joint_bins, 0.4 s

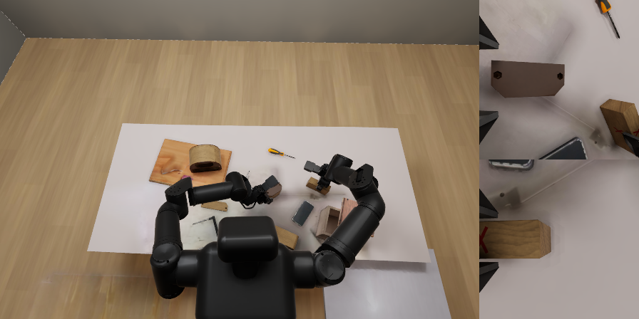R joints 92 -135 -39 -71 -60 25 27, 427 -417 70, 0 0 -100, 88 -47 0, 47. L joints 125 163 91 -92 78 47 31, 358 -114 114, 27 -42 -87, -83 -55 1, 65. Camera 6 3 1375, 40 2 -92, 1 -100 -2

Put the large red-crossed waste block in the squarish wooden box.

120 132 130 118 128 134 128 55 128 128 128 128 128 128 128 153
